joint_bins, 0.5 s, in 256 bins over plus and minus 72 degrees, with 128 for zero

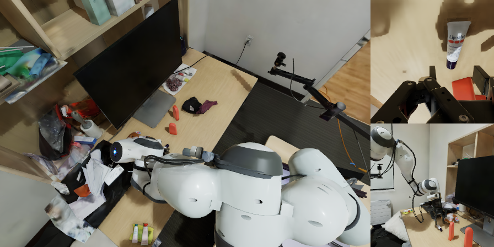R joints 52 47 -39 -107 0 131 120, 570 66 50, -9 -51 -85, 99 -15 -1, 53. Camera 291 279 921, 26 -39 -88, -83 -56 0

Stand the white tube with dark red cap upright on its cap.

127 130 129 129 129 130 128 154
